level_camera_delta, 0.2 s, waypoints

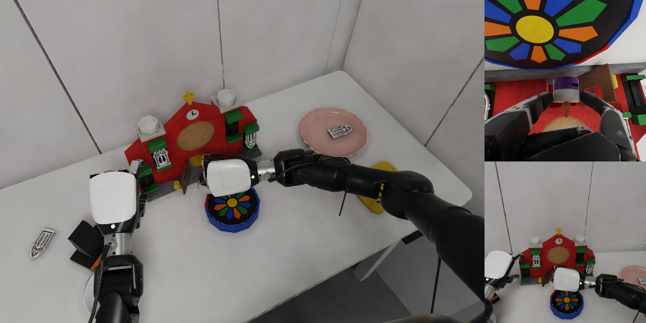R -83 723 496, -44 63 64, -86 -9 -51, 33, tips -9 122 177, -7 178 178, -9 118 108, -35 125 113, -59 129 105. L -220 625 414, 5 68 73, -1 -73 68, 61, tips 10 108 183, 10 192 180, 12 122 112, 39 125 116, 64 129 106. Camera 789, 0 80 60, 100 0 0

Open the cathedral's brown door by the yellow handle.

R495504513506497493480t500499500i500500500 L495497497504497487499t500500500i500500500
